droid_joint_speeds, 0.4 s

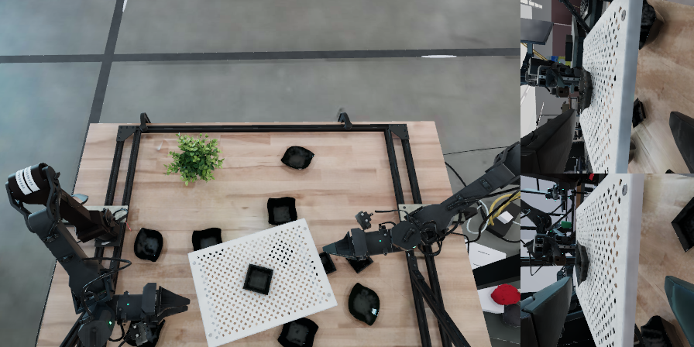R joints 29 52 12 21 24 91, -89 -167 171, -8 95 -29, 14 -28 -95, 66. L joints -66 86 32 19 -64 49, -215 191 164, 5 -97 -24, -14 23 -96, 66. Camera -292 2 1054, 43 1 -90, 0 -100 -1

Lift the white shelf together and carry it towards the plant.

[0.04, 0.06, -0.09, 0.20, 0.07, 0.06, 0.17, -0.02, 0.07, 0.08, -0.09, -0.01, 0.01, 0.17]
